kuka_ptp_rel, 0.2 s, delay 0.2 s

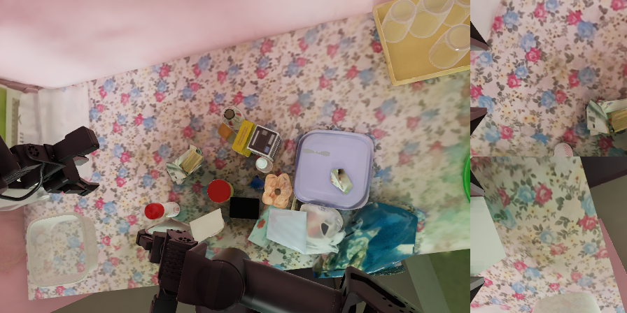R joints -3 -24 61 -113 79 -6 59, 216 98 102, 21 51 -84, 27 79 55, 82. L joints -90 48 -116 -109 62 64 -15, 386 248 156, -1 0 -100, -94 -34 1, 61. Camera 259 -257 870, 15 20 -97, -14 -97 -22

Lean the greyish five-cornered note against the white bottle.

R: PTP_REL {A1 -0.08, A2 4.60, A3 2.63, A4 4.88, A5 6.95, A6 2.93, A7 3.54}
R: GRIP(71.0)
L: GRIP(61.8)
